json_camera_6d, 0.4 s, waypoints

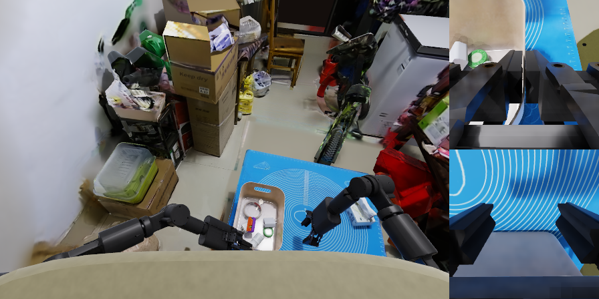R 318 331 845, -18 66 73, -17 70 -69, 60. L 85 369 807, 77 49 42, -22 81 -54, 3. Base. Camera 969, 0 -64 -77
{"right": {"position": [0.318, 0.331, 0.845], "rotation": [0.968, 0.250, 0.011, -0.174, 0.705, -0.688], "gripper": 0.060}, "left": {"position": [0.085, 0.369, 0.807], "rotation": [0.604, -0.320, -0.730, -0.221, 0.812, -0.540], "gripper": 0.003}, "base": [0.000, 0.000, 0.000]}

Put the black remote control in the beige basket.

{"right": {"position": [0.448, 0.407, 0.827], "rotation": [0.981, 0.191, -0.015, -0.153, 0.732, -0.664], "gripper": 0.061}, "left": {"position": [0.085, 0.368, 0.807], "rotation": [0.603, -0.315, -0.732, -0.227, 0.812, -0.537], "gripper": 0.000}, "base": [0.000, 0.000, 0.000]}
